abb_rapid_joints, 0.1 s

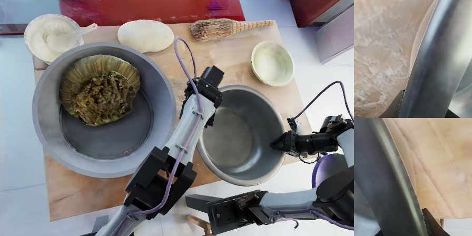R joints -55 100 62 -66 -18 -32, 179 -397 78, 12 36 -93, -41 -83 -38, 18. L joints -43 133 112 -63 21 -18, 306 -134 80, -17 -33 -93, -40 -84 37, 17. Camera 177 174 860, 18 -29 -94, -20 -95 25
T_ROB_R: MoveAbsJ [-55.2,99.9,62.1,-66.1,-17.9,-31.8], vmax, fine, tool0;
T_ROB_R: g_MoveTo 17.8;
T_ROB_L: MoveAbsJ [-42.9,132.6,111.7,-63.4,20.9,-18.0], vmax, fine, tool0;
T_ROB_L: g_MoveTo 17.2;

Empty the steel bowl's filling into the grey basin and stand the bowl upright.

T_ROB_R: MoveAbsJ [-55.0,99.4,62.0,-67.8,-18.7,-31.4], vmax, fine, tool0;
T_ROB_R: g_MoveTo 0.0;
T_ROB_L: MoveAbsJ [-43.0,132.6,112.5,-64.9,20.4,-17.8], vmax, fine, tool0;
T_ROB_L: g_MoveTo 0.0;
